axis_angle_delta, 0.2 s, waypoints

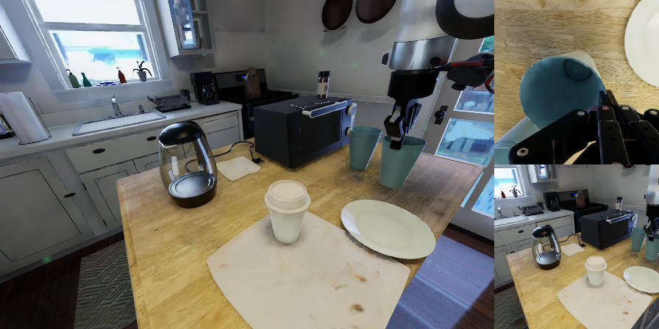R 494 -127 160, -2 -12 -99, 4 99 -12, 2. Camera 376 410 353, 71 -53 -46, -62 -78 -7

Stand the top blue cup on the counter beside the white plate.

position: -0.2 -0.4 -1.7; rotation: -0.71 -0.56 -0.42 2.3; gripper: 0.0
